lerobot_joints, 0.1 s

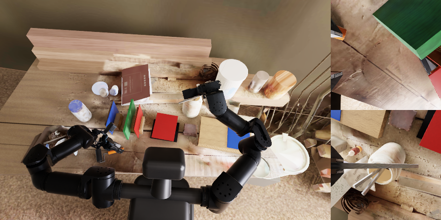R joints -76 -42 62 -106 37 36 100, 556 -205 369, 43 -8 -90, 87 30 39, 10. L joints -39 84 -68 -113 67 41 -39, 286 292 71, -5 -64 -76, -67 -55 50, 53. Camera -81 -14 1292, 49 2 -87, 7 -100 1
{"right_j1.pos": -75.6, "right_j2.pos": -42.4, "right_j3.pos": 62.0, "right_j4.pos": -105.9, "right_j5.pos": 37.4, "right_j6.pos": 35.9, "right_j7.pos": 100.4, "right_grip.pos": 9, "left_j1.pos": -38.5, "left_j2.pos": 84.4, "left_j3.pos": -67.7, "left_j4.pos": -112.8, "left_j5.pos": 67.3, "left_j6.pos": 40.8, "left_j7.pos": -39.1, "left_grip.pos": 50}

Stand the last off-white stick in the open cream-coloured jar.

{"right_j1.pos": -92.9, "right_j2.pos": -28.6, "right_j3.pos": 78.7, "right_j4.pos": -84.3, "right_j5.pos": 39.0, "right_j6.pos": 24.0, "right_j7.pos": 103.0, "right_grip.pos": 0, "left_j1.pos": -39.2, "left_j2.pos": 89.6, "left_j3.pos": -67.9, "left_j4.pos": -120.7, "left_j5.pos": 50.8, "left_j6.pos": 40.8, "left_j7.pos": -39.3, "left_grip.pos": 51}
